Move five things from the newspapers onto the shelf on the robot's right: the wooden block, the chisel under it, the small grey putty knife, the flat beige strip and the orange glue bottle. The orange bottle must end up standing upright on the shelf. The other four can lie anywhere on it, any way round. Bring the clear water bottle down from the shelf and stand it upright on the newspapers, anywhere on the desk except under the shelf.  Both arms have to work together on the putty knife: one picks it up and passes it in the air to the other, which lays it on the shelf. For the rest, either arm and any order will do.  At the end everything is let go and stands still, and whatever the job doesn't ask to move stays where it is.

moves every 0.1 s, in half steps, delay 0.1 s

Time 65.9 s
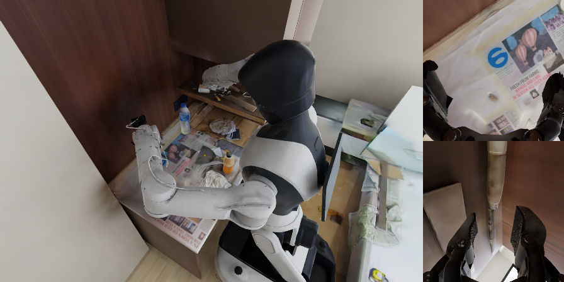C549 R530704542547563561536423552044e542624449 L421724445480576561592493538117e460662334

L530556525516528516500e500548488
L550566525519534517500e501556486
L575572525522540515500e504562482
L605578517524546510500e506566478
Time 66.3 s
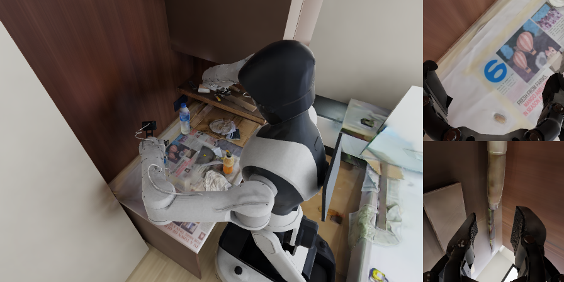C549 R530704542547563561536423552044e542624449 L428735450486565575599504516117e460672331

L634576506525550504500e512568475
L657572491527554499500e514568472
L674564475526556493500e519566471
L682556457525554486500e522564470
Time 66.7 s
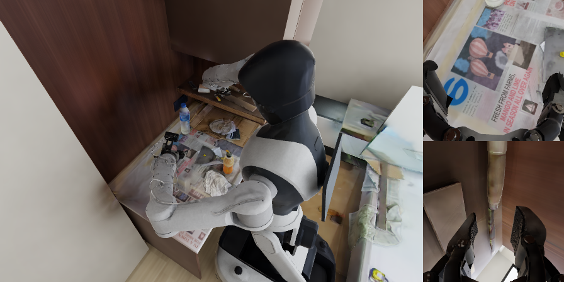C549 R530704542547563561536423552044e542624449 L452747452510550586598509484117e462683327

L683544442523550483500e524560469
L676534430521548479500e525552470
L660522425517544477500e524546473
L635516426511536478500e522538474
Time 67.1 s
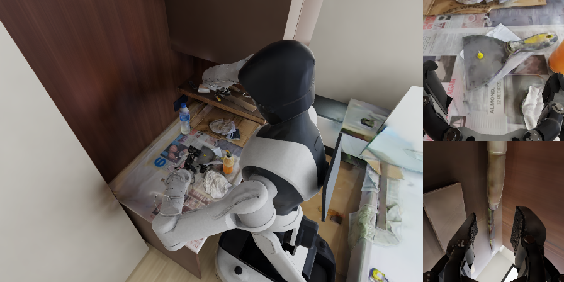C549 R530704542547563561536423552044e542624449 L492756439551530580583505445117e467696321

L608506436509528479500e520530478
L579500449507522484500e515522485
L544500469504512491500e509512491
L515500490e504506495
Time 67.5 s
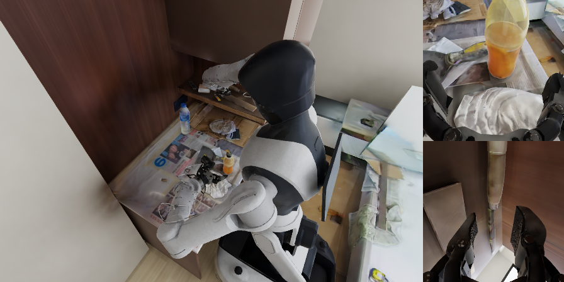C549 R530704542547563561536423552044e542624449 L512757427569518570571499430117e470701317

L504500498
hold
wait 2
L517500514
L532500528
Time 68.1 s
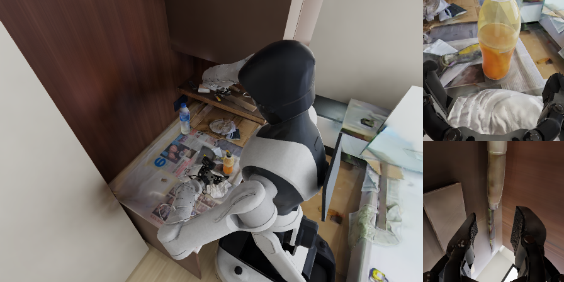C549 R530704542547563561536423552044e542624449 L514758426570517569571499429117e471702317

L545496537
L543496536
L541496537
L540498540
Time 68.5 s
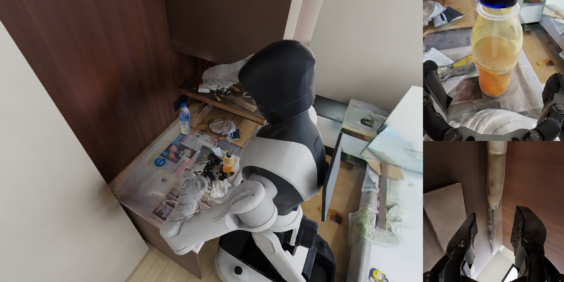C549 R530704542547563561536423552044e542624449 L521758433570517569571499429117e472705321

L530498529
L516500516
L506500511
L505500509
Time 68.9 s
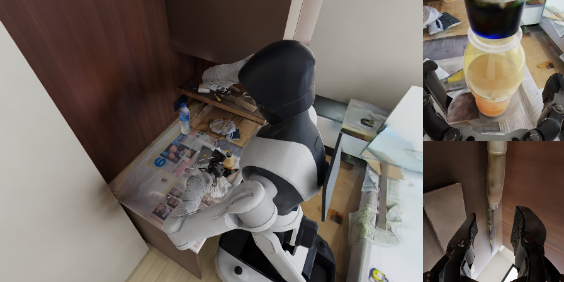C549 R530704542547563561536423552044e542624449 L527757437570517569570499429117e473707326

L503500505500500500460
L500500504500500500460
L499500503500500500460
L499500503500500500460
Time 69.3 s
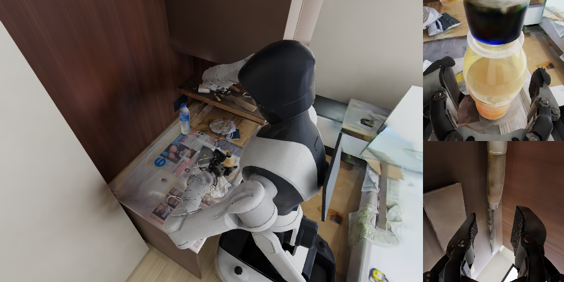C549 R530704542547563561536423552044e542624449 L527757438570517569570499429080e473707326

L499500503500500500468
L501500502500500500482
L500500500500500500482
L500500500500500500482
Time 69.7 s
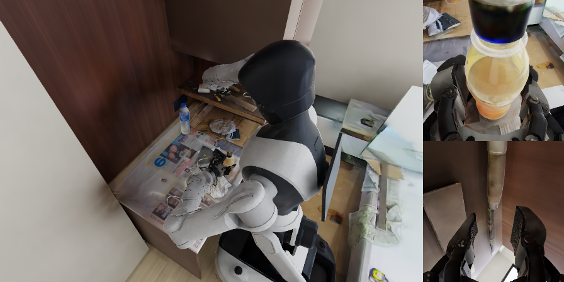C549 R530704542547563561536423552044e542624449 L527757438570517569570499429060e473708326

L502486504
L503474505
L511450517
L519434526
L532414542
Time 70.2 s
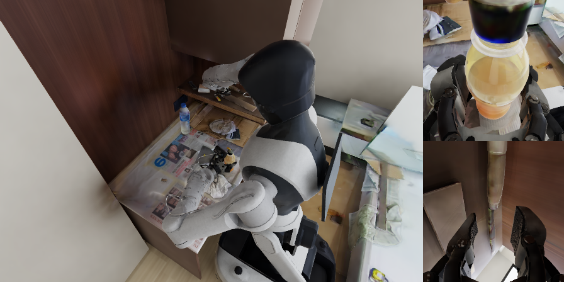C549 R530704542547563561536423552044e542624449 L529752440570518569570498429060e472706327

L541406550
L549402555
L549406555
L550408557
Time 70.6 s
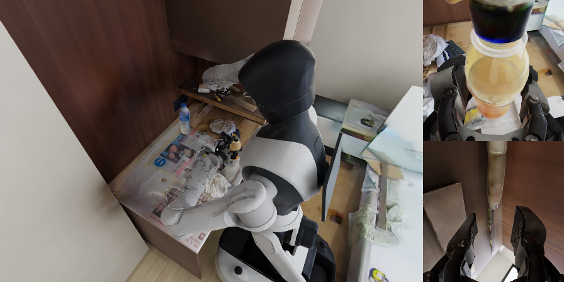C549 R530704542547563561536423552044e542624449 L536736450570518569571497429060e471703334

L549410560
L549410560
L551410559
L550412562
